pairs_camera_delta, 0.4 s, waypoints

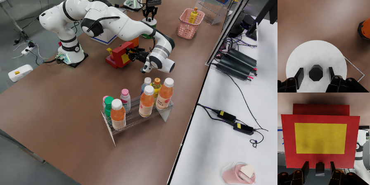R -66 -296 1094, -77 -43 48, -63 62 -47, 45. L 99 -664 1378, 1 69 73, -90 32 -29, 54. Camera 877, 5 -59 -81

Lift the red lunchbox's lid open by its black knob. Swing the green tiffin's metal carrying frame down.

R: position x=+1 y=-1 z=+0 rotation rx=-0.1 ry=+0.0 rz=-0.1 grip=+1 | L: position x=+1 y=+1 z=+0 rotation rx=+0.1 ry=+0.0 rz=+0.0 grip=-1
